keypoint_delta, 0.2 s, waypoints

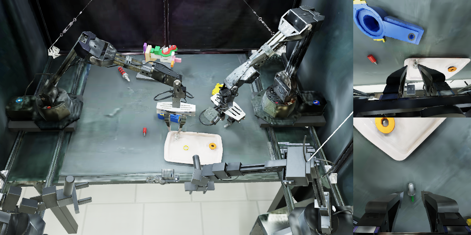R 209 970 813, 4 100 3, -63 0 77, 31. L -4 971 775, -4 96 -26, 100 2 -7, 28. Camera 1017, 0 76 65, 100 0 0

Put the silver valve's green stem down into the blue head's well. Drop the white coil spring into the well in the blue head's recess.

R500500500498500504503500497 L505494494507499501499501502
